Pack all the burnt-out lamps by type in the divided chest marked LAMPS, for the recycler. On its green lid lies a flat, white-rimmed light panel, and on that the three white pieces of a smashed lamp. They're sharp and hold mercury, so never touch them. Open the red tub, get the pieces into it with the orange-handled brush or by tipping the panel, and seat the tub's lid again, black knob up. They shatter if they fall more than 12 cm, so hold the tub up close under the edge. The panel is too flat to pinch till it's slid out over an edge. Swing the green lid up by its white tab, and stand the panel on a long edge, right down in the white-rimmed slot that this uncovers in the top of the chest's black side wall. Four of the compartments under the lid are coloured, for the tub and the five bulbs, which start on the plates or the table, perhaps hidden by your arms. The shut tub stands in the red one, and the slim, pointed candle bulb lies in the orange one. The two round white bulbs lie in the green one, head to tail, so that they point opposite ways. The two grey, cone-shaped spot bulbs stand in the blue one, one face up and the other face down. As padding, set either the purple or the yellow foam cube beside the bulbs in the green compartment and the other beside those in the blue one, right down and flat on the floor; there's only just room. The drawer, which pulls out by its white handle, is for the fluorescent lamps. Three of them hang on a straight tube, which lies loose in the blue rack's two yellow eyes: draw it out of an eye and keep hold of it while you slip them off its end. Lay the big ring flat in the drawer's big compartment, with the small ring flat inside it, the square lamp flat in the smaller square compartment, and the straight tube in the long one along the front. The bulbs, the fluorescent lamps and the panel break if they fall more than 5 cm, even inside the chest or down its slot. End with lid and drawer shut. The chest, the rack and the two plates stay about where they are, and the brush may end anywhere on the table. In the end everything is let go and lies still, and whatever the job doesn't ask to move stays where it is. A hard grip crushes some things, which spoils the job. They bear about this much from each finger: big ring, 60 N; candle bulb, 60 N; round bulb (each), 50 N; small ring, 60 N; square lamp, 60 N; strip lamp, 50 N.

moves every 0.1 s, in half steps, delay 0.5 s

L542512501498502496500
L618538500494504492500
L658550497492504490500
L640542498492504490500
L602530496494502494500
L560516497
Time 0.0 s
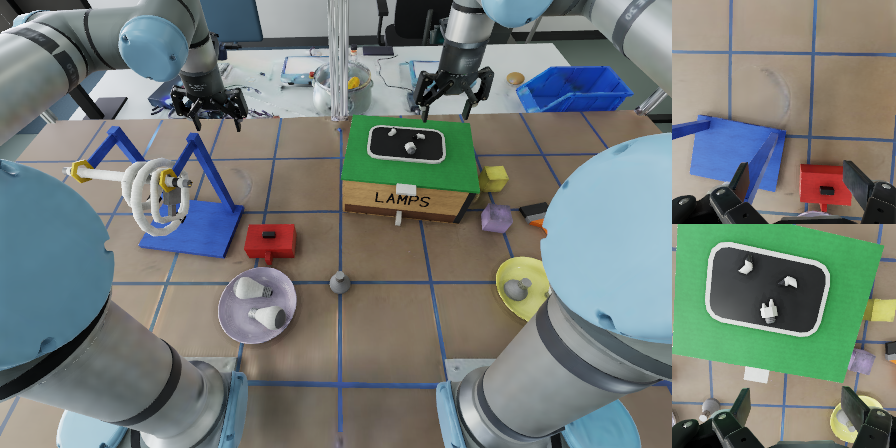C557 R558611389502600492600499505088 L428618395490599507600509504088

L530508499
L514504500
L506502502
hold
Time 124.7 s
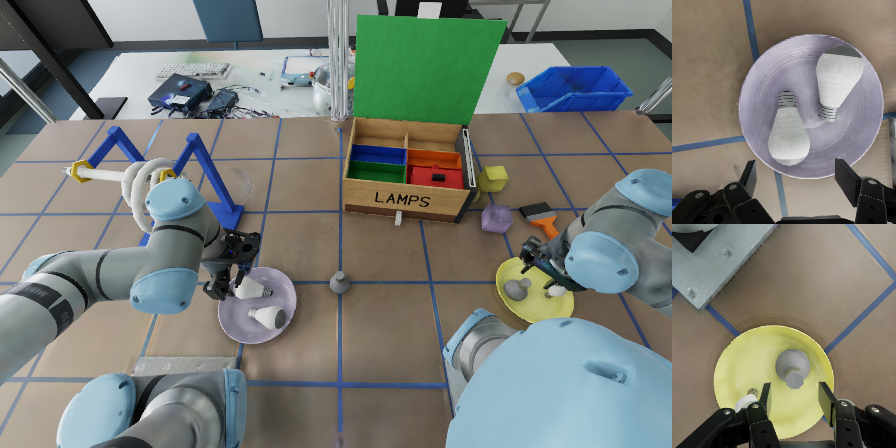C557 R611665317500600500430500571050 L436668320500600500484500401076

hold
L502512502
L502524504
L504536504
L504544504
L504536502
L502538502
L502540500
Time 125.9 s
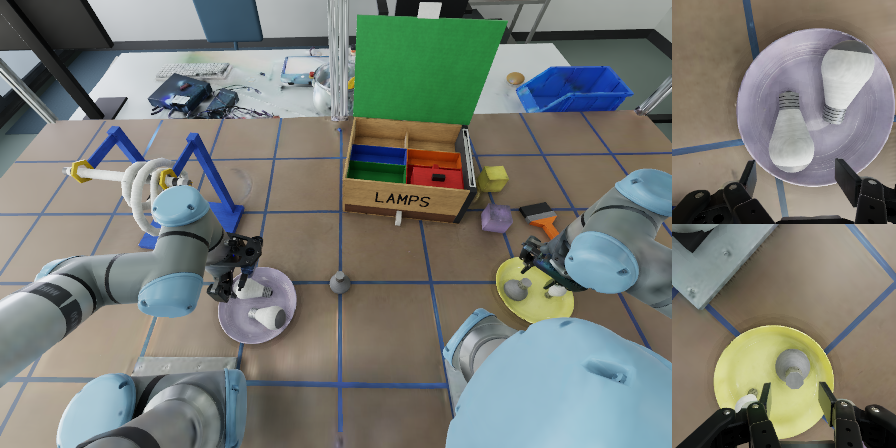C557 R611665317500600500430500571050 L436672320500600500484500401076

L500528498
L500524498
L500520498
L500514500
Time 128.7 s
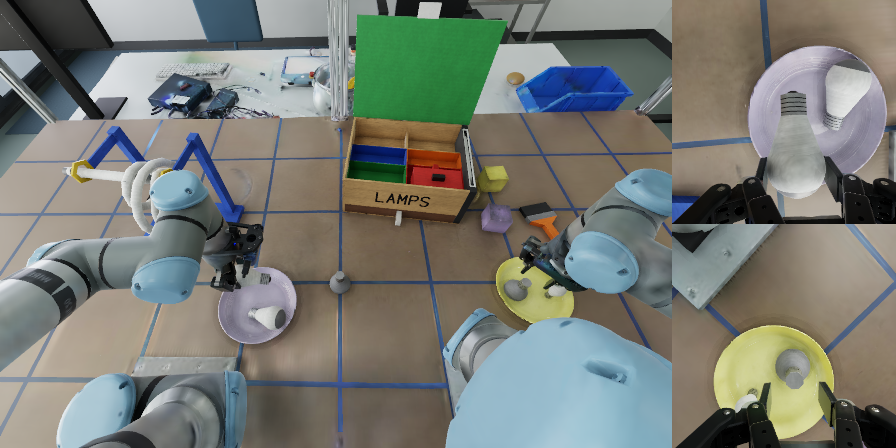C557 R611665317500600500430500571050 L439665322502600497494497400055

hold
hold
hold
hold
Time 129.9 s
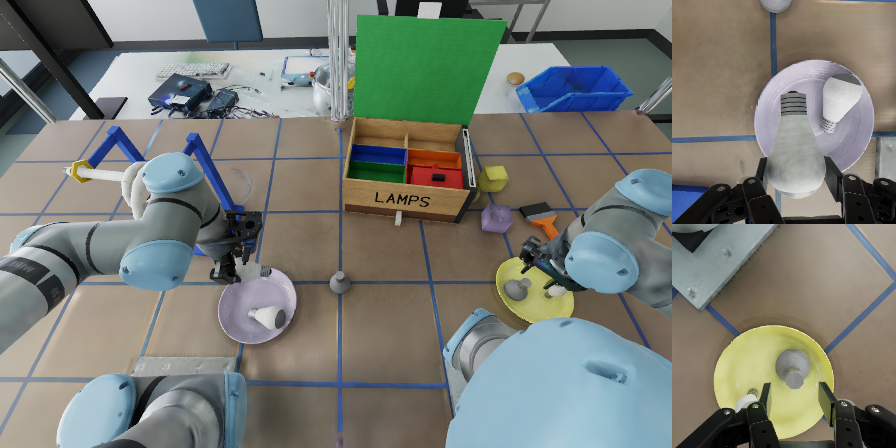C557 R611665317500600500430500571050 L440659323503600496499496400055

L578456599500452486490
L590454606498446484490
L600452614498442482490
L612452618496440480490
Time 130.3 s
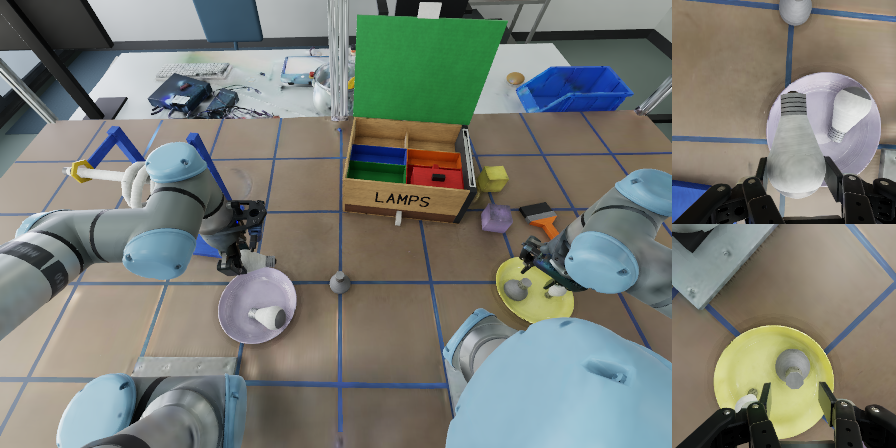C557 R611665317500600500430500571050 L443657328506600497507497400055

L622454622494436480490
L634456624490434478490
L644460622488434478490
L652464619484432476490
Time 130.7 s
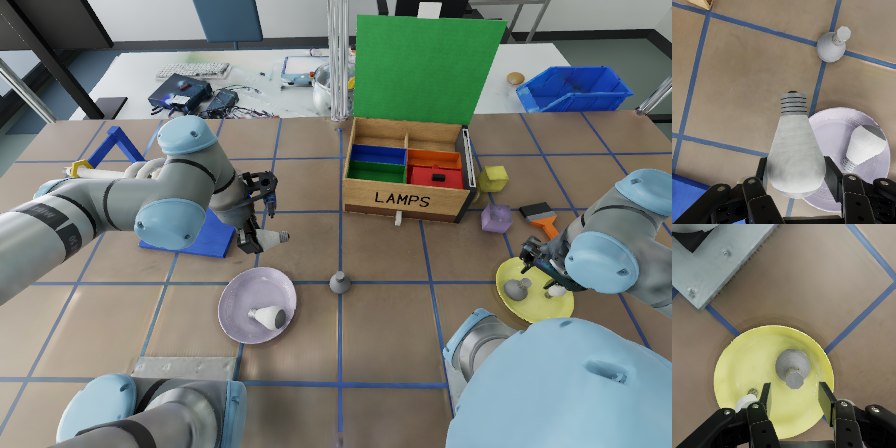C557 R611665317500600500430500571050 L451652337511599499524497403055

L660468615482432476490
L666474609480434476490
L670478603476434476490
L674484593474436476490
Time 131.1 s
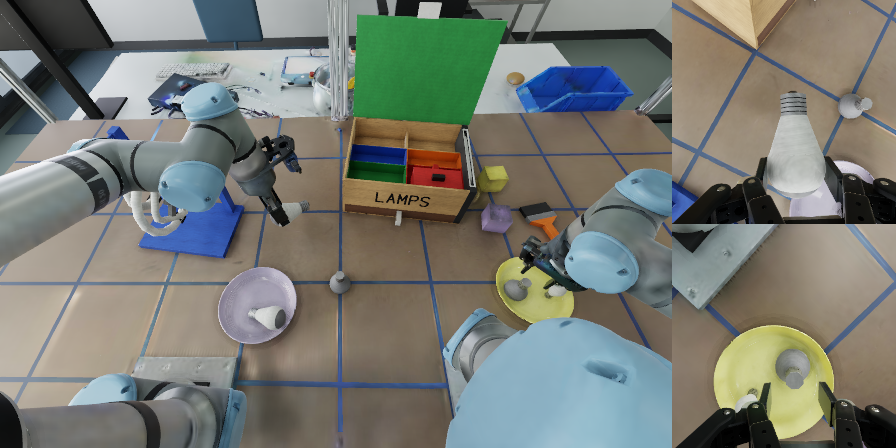C557 R611665317500600500430500571050 L466646354520598501550491414055

L673488585472438476490
L671492575472442478490
L667496565472446478490
L661500557470448481490
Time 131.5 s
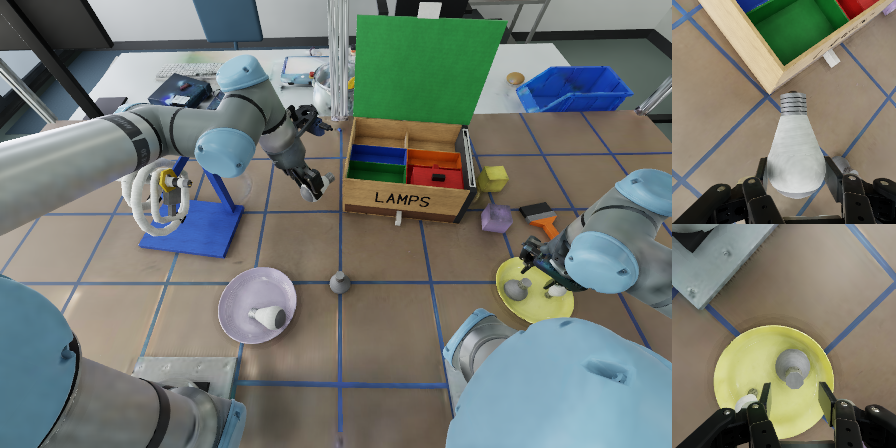C557 R611665317500600500430500571050 L485641368529596501570480432055

L653504547470452483490
L643506540472456484490
L629506530474462486490
L614508524476468488490
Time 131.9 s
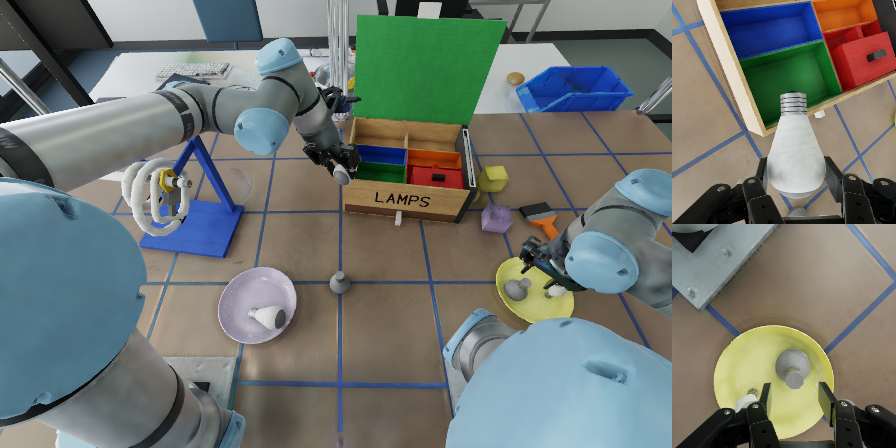C557 R611665317500600500430500571050 L505640379538593500583466455055

L596508516480474490490
L576508513482478492490
L556506507488484496490
L536504505492490498490
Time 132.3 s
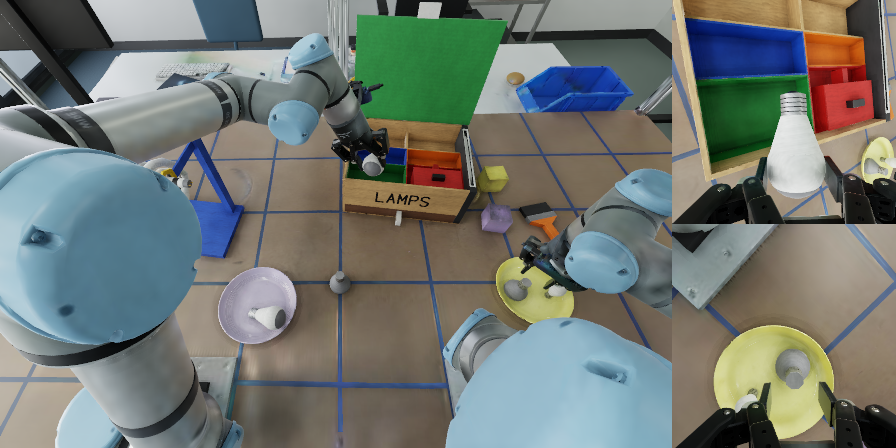C557 R611665317500600500430500571050 L523640385545589497587456477055

L520504502494494498490
L512502502
L506502500
L504502500
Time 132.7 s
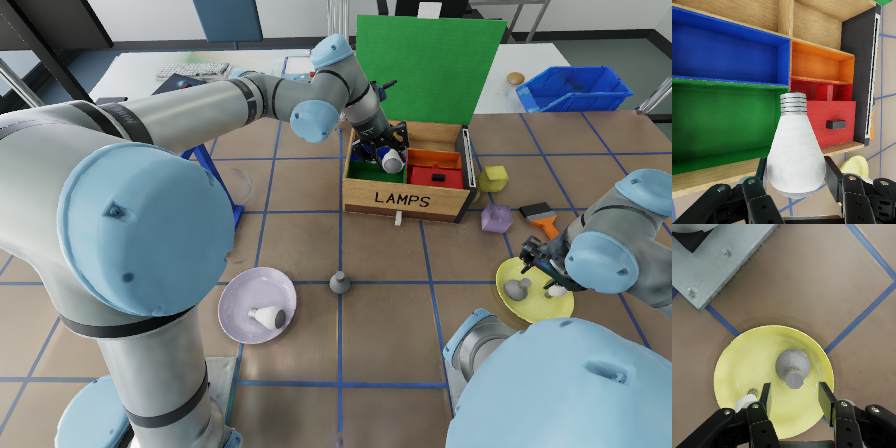C557 R611665317500600500430500571050 L535640387549587495586450492055

hold
hold
hold
hold
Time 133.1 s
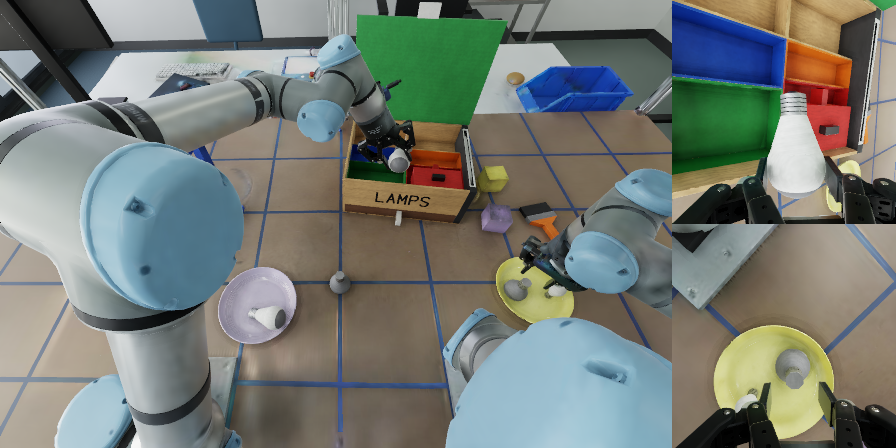C557 R611665317500600500430500571050 L539640388550586495586449496055

hold
L498512500
L498524500
L498536500
L496546502
L496548502
L496550502
L496548502
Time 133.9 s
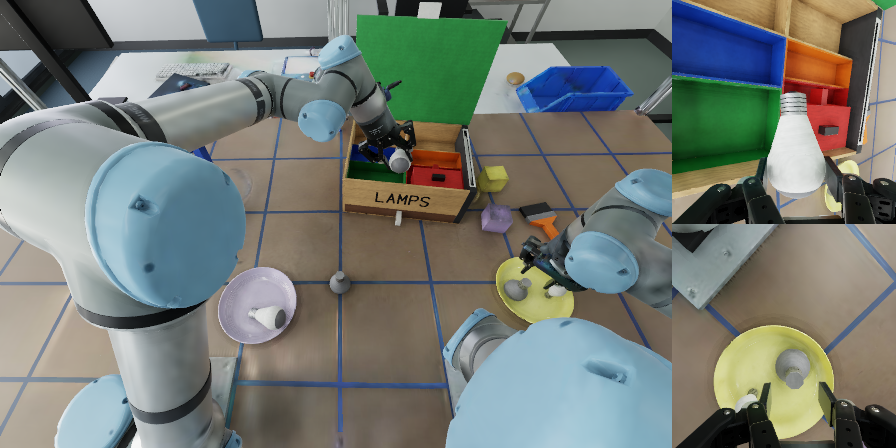C557 R611665317500600500430500571050 L539641388551586494586449496055

L496548502
L496548502
L498550502
L498550500
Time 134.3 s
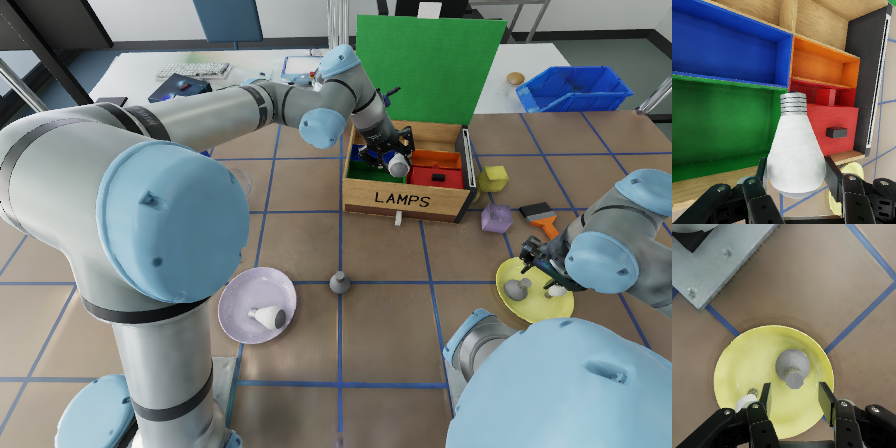C557 R611665317500600500430500571050 L539646388551586494586449496055

L498552500
L498552500
L498548500
L498542500
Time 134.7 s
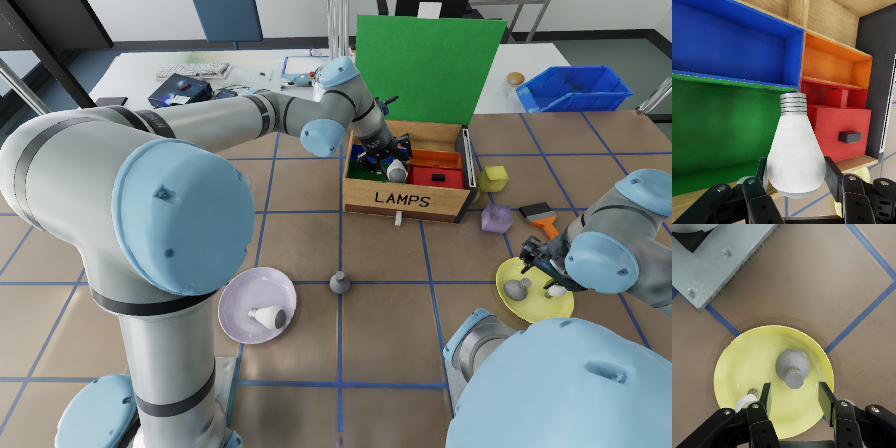C557 R611665317500600500430500571050 L539651388550586494586449496055

L498536500
L498528500
L498524500
L500518500
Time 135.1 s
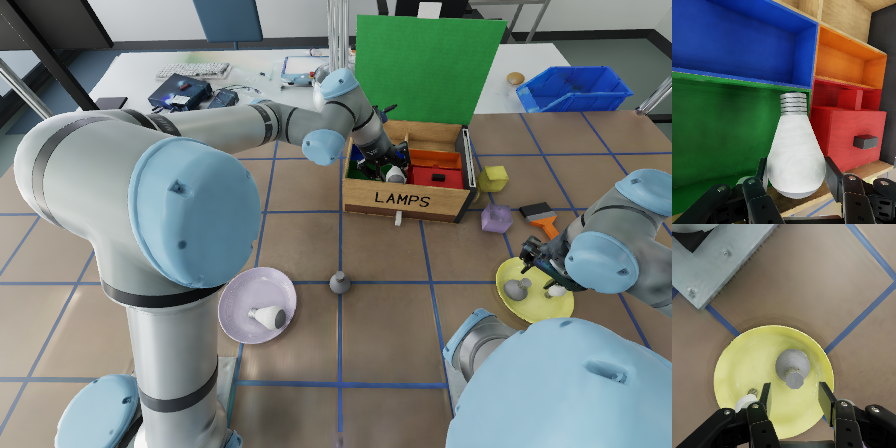C557 R611665317500600500430500571050 L539657388550586494586449496055

L500512498
L500508498500500500515
L500504498502500500515
L500504498500500500515
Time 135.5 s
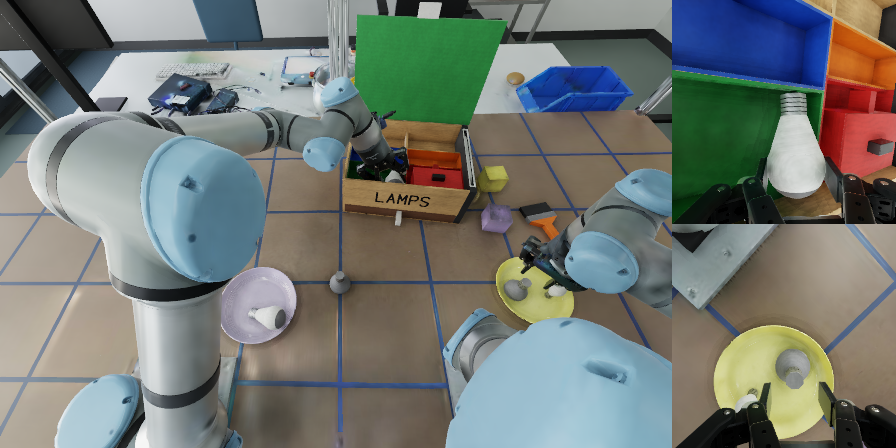C557 R611665317500600500430500571050 L539661388551586494586449496055

L500502498500500500515
L500502498500500500515
hold
hold
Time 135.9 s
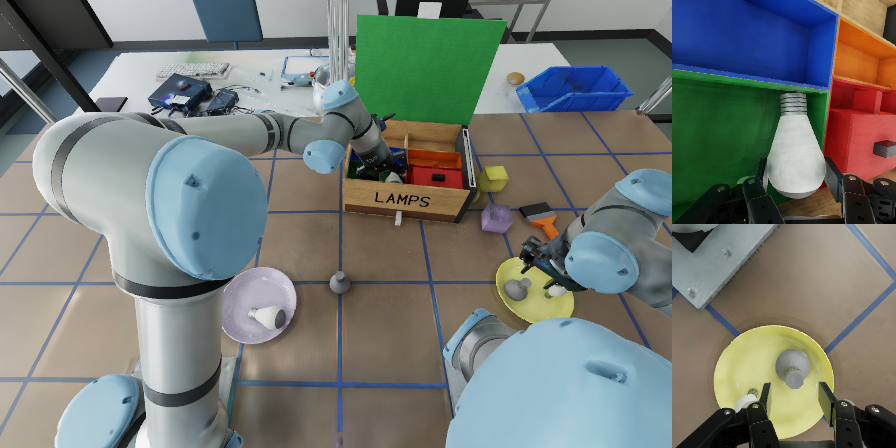C557 R611665317500600500430500571050 L539663388551586494586449496055

hold
hold
hold
hold
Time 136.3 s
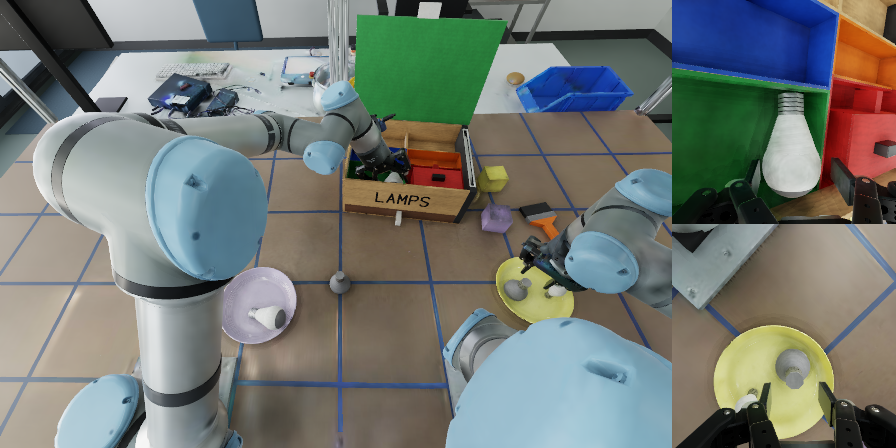C557 R611665317500600500430500571050 L539663388551586494586449496070

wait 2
L500472502
L500444502
L500416502
L500394502
L490378490496486508507
L480368480490474516507
L480394480492474516507
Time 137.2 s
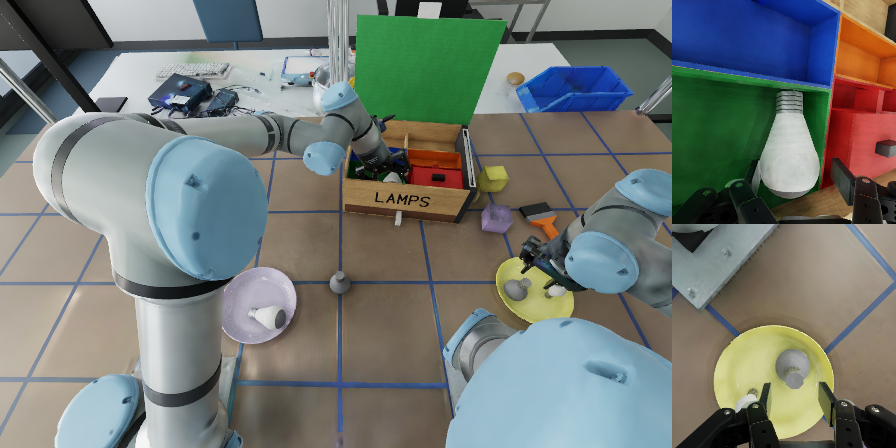C557 R611665317500600500430500571050 L539663388550586494586449496070

L484424484494480512507
L490454490496488508500
L496474496498494504500
L498486498
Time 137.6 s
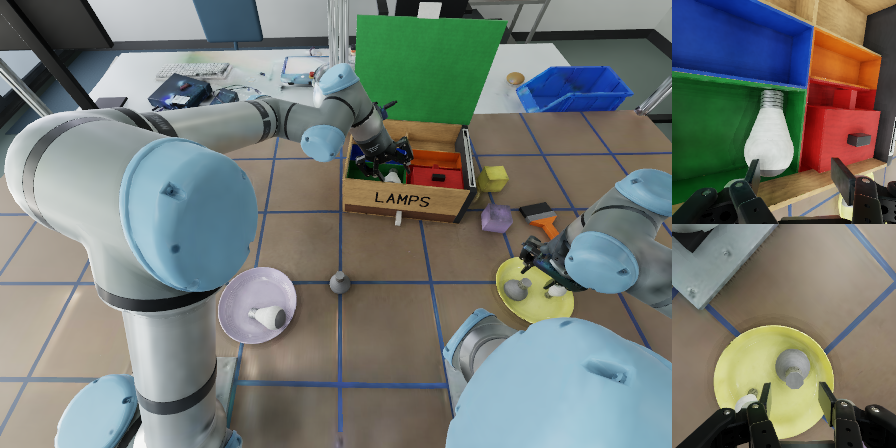C557 R611665317500600500430500571050 L538652388550587494587450498070

L500490500
L500494500
hold
hold
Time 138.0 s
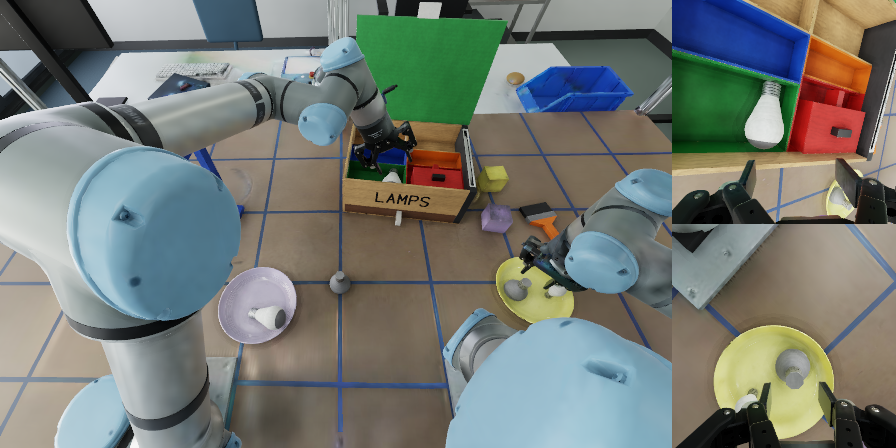C557 R611665317500600500430500571050 L536642386545589496589455507077

hold
hold
hold
L494504494498498502500
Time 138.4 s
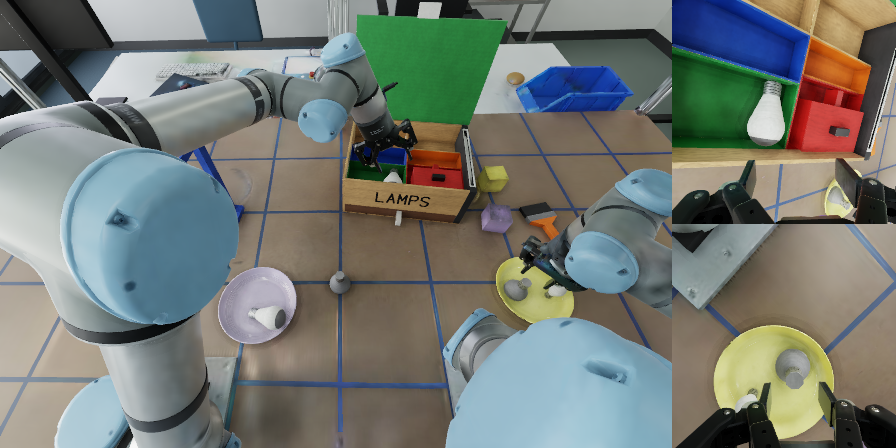C557 R611665317500600500430500571050 L536641386544589496589456509077

L474508476494490506500
L441514451486478512500
L403524416478462522500
L364534380471448531500
L329544343465434539500
L301556307461424547500
L339546343469438537500
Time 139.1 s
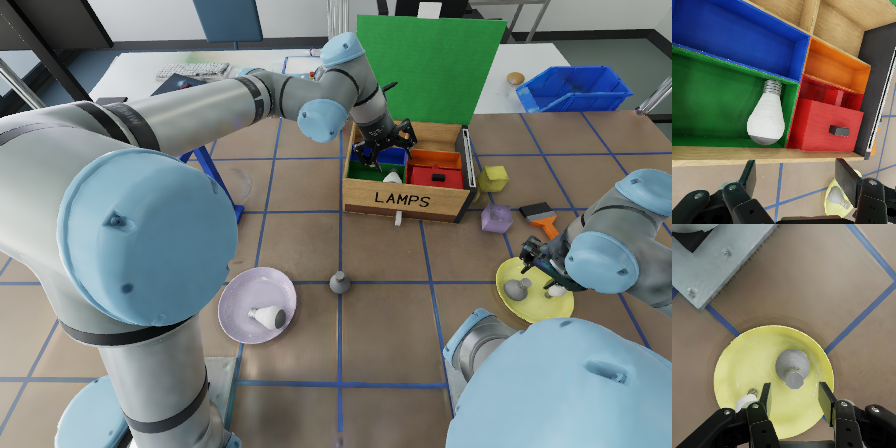C557 R611665317500600500430500571050 L535640385544590496590457510077

L325554321469432543500
L315562301469428545500
L351552337475442536500
L335562313475438542500
